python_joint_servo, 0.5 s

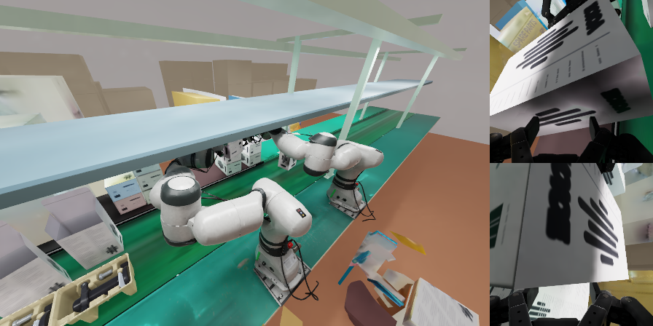R joints -86 -79 88 -109 135 116 -151, 688 72 298, 60 61 -53, 55 17 82, 70. L joints -97 -79 92 -128 79 154 46, 646 226 293, 57 -60 -56, -80 -25 -55, 70. Camera -245 678 790, 67 -52 -53, -61 -79 1
right.servo_j([-1.507, -1.383, 1.545, -1.909, 2.353, 2.021, -2.632])
right.gripper.move(0.070)
left.servo_j([-1.692, -1.374, 1.607, -2.238, 1.371, 2.697, 0.798])
left.gripper.move(0.070)

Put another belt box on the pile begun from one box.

right.servo_j([-1.539, -1.390, 1.513, -1.999, 2.396, 1.894, -2.670])
left.servo_j([-1.926, -1.438, 1.636, -2.112, 1.282, 2.752, 0.900])
